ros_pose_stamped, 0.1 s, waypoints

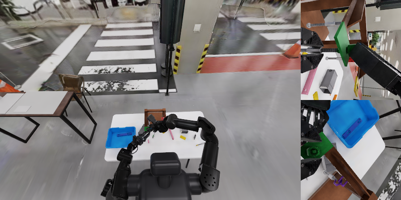R 488 81 293, 39 47 -79, 76 -65 0, 33. L 485 88 203, 70 -70 -13, -71 -71 0, 13. Camera -84 47 1376, 65 1 -76, -2 -100 -3
right_pose: {position: {x: 0.4885, y: 0.0812, z: 0.2932}, orientation: {x: -0.860, y: -0.396, z: -0.291, w: 0.136}}
right_gripper: {position: 0.0330}
left_pose: {position: {x: 0.4854, y: 0.0876, z: 0.2028}, orientation: {x: 0.694, y: -0.289, z: 0.609, w: 0.252}}
left_gripper: {position: 0.0130}

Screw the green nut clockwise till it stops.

right_pose: {position: {x: 0.4900, y: 0.0787, z: 0.2929}, orientation: {x: -0.840, y: -0.437, z: -0.288, w: 0.145}}
right_gripper: {position: 0.0341}
left_pose: {position: {x: 0.4852, y: 0.0878, z: 0.2021}, orientation: {x: 0.695, y: -0.287, z: 0.608, w: 0.254}}
left_gripper: {position: 0.0000}
